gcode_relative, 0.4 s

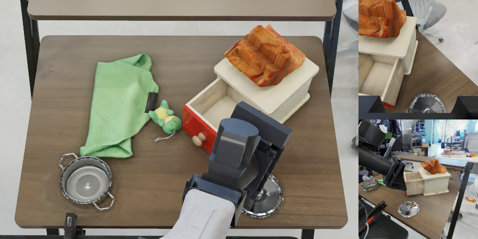R 437 -174 110, 67 -43 -61, -55 -84 -1, 34. Camera -16 -63 1056, 50 2 -87, 4 -100 0

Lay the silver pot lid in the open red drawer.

G91 G1 X-2.9 Y-3.0 Z-10.4 A0.0 B0.0 C0.0 S33.5
